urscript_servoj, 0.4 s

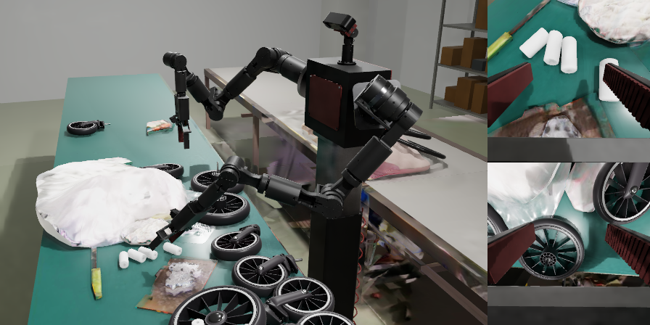R joints -69 61 126 -110 44 143 16, 442 -435 189, -1 1 -100, -1 -100 -1, 86. L joints 45 101 -94 -69 -12 65 26, 672 150 57, 52 -43 -74, -77 -61 -18, 86. Camera 942 1674 897, -32 -88 -34, -94 34 0
servoj([-1.2034, 1.0631, 2.1936, -1.9263, 0.7719, 2.4995, 0.2724]) # right
rq_move(0) # right
servoj([0.7864, 1.7594, -1.6367, -1.2116, -0.2151, 1.1357, 0.4585]) # left
rq_move(0) # left

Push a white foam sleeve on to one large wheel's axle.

servoj([0.7843, 1.7634, -1.6379, -1.2106, -0.2202, 1.1302, 0.4583]) # left
